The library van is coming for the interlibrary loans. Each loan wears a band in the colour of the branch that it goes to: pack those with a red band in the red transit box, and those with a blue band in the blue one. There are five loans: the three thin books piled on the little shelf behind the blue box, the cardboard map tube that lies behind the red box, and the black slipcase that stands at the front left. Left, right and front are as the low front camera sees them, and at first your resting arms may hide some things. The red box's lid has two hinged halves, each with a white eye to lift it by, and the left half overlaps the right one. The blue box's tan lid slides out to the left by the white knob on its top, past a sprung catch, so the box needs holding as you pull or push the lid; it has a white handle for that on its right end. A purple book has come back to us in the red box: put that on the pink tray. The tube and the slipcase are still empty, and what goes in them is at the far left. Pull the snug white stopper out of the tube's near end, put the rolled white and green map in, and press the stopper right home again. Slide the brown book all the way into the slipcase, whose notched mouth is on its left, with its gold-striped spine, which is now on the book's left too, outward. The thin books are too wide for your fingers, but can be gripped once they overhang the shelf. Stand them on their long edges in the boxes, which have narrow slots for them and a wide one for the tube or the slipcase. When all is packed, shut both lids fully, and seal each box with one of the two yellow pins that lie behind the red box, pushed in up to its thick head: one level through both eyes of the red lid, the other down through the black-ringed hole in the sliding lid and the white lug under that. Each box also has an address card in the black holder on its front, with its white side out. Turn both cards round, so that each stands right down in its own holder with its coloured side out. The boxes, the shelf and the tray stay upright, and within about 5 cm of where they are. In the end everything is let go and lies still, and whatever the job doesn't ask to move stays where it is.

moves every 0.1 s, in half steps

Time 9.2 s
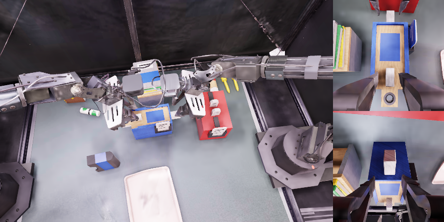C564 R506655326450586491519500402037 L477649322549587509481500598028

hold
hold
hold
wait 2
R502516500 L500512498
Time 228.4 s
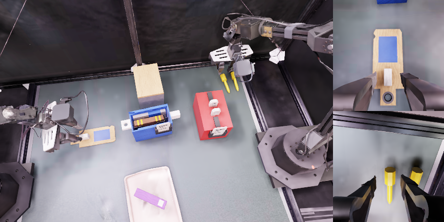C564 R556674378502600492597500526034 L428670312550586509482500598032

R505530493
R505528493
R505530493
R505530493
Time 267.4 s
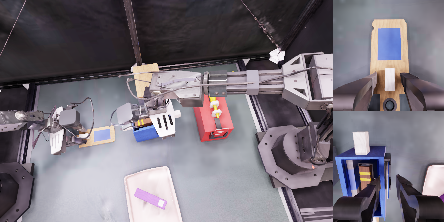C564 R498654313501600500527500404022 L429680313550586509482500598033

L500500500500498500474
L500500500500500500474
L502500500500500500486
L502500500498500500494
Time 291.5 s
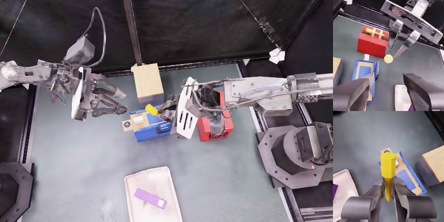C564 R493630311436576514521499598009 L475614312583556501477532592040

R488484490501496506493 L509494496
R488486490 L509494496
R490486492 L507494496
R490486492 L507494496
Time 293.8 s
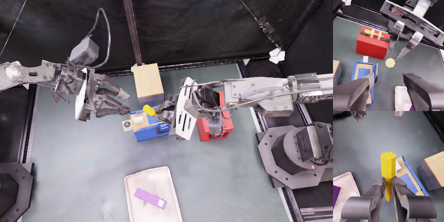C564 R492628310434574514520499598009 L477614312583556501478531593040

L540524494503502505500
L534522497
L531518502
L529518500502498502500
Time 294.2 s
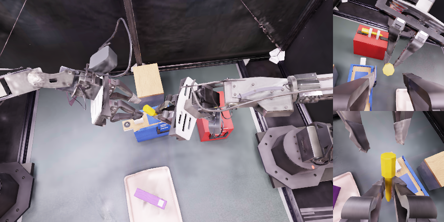C564 R492628310434574514520499598009 L485619311581558501478529593040

L520510500
L516508501
L515508503
L515506501
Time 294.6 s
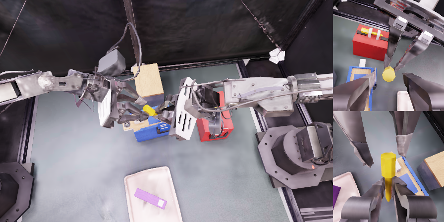C564 R492628310434574514520499598009 L488621311581559501478528594040

L514506499
L514506499
L515506501
L508504500
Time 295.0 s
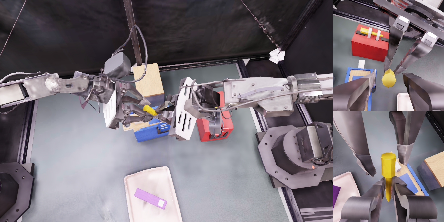C564 R492628310434574514520499598009 L490623311581559501478528593040

L504500499
hold
hold
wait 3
L500498500500500498468
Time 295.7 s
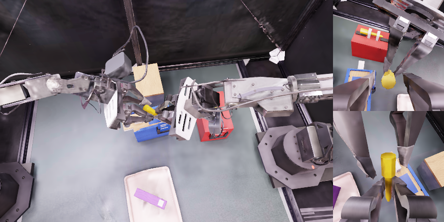C564 R492628310434574514520499598009 L491623311581559502478528593034

L500500500500500500468
L500500500500500500480
L498500500500500500492
L500500500500500500492
L500500500500500500492
R500502500500500498525
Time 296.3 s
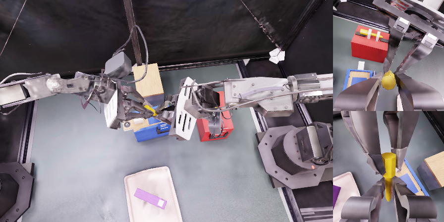C564 R492628309434574514520499598009 L491623311581558502478528593017

R500500500500500500525
R500500500500500500518
hold
hold
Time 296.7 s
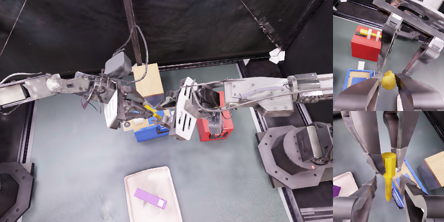C564 R492628309434574514520499598032 L491623311581558502478528593017

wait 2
R520478496
R539456492
R553440488
R538458488
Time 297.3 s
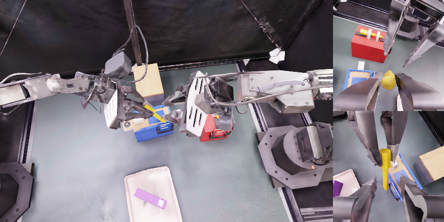C564 R498621310435574514521499598032 L491623311581558502478528593017

R545466489500504498500
R558468493497508495500
R570462494497510495500
R550478494499506494500
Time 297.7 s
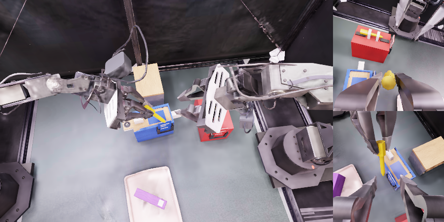C564 R507614309436575517525500597032 L491623311581558502478528593017

R553496502498510492500
R565506511496518489500
R581508517493524487500
R557512509496516489500
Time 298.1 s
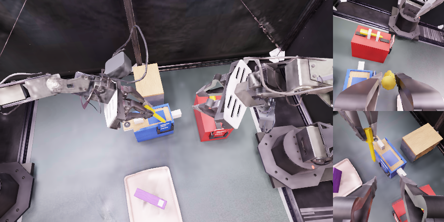C564 R518612312441578521536501593032 L491623311581558502478528593017

R557514511496516489500 L488504502502504508490
R566518515495520487500 L476510505505508517490
R580518521495526485500 L469508510509510523490
R554516516498518488500 L478502513507504515490
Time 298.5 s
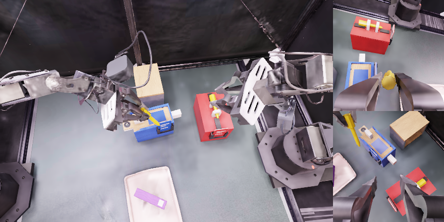C564 R529612314448582525546502589032 L487625310575566499480523595017

R556518517497518486500 L476502515507504515490
R567520521495522485500 L473502516508506519490
R580520525495528483500 L469504516509510523490
R554518518495520487500 L477502517507506515490
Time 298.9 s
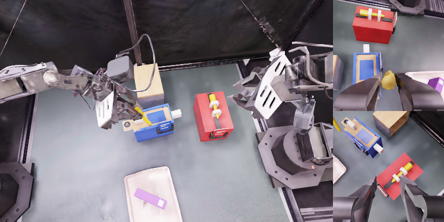C564 R539613317455585529556501583032 L484626311568574498483518597017

R526518507498508490500 L471508518508506521490
R509516502499504494500 L461512520510510529490
R504516499 L451516522511514535490
R502516500 L449518522511514536490
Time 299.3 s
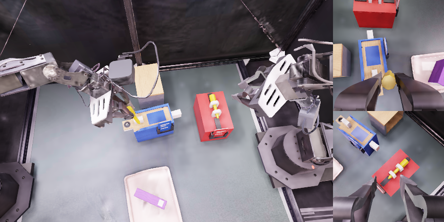C564 R543613318458585530559501581032 L476629313553585498489509599017

R502516500 L451524522511512535490
R500512500 L461526518510510531490
R500508500 L467524517509508525490
R500504500 L482524512507504513490
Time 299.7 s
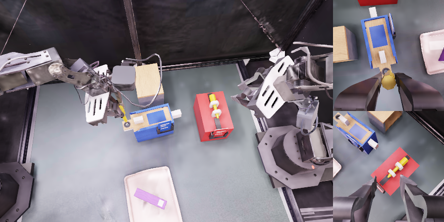C564 R543614318459586530559500581032 L470633315538593500494502600017

L493522507503502505490
L496522503
L496526501
L494528501
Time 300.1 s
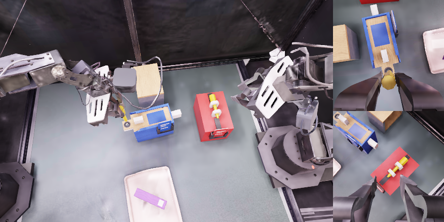C564 R543615318460587530559500580032 L470635316537593502495500600017

L494528501
L494528499499500504490
L496520501
L496514499
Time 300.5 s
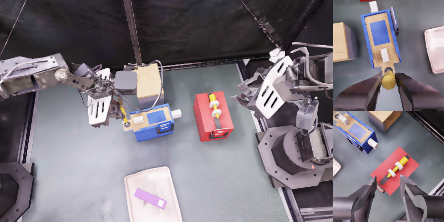C564 R543615318460587530559500580032 L469638316536593502495500600017

L496512499
L496510499
L496510499
L496510499
L496508499
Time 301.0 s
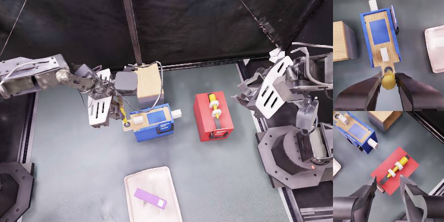C564 R543615318460587530559500580032 L469638316536593501495500600017

L498504500
hold
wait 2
L500508500
L500512502
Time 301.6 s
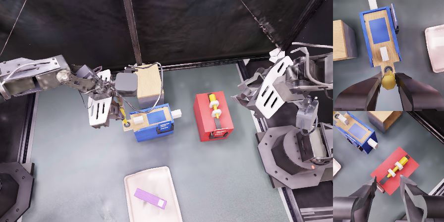C564 R543615318460587530559500580032 L469639316535594501495501600017

L500516502502500500490
L501516504
L500508502
hold
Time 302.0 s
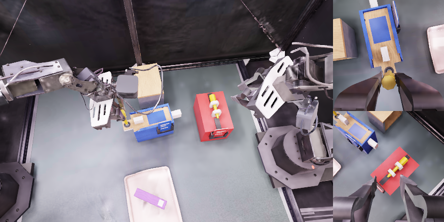C564 R543615318460587530559500580032 L469642316535594502495500600017

hold
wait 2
L500510500
L500522502
L502536500
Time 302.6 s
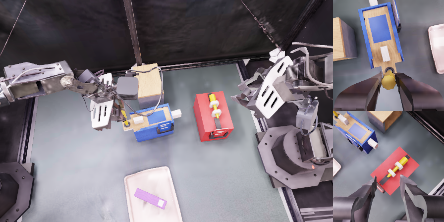C564 R543615318460587530559500580032 L469643317535594502495499600017

L502544500499500496490
L500544500
L500540500
L500532500
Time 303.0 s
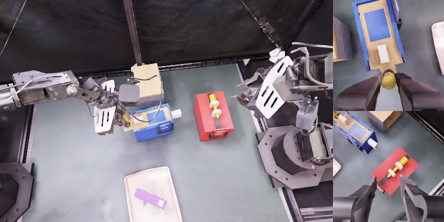C564 R543615318460587530559500580032 L469651316537593502496499600017

L498520502
L498516502
L498516502
L498518502
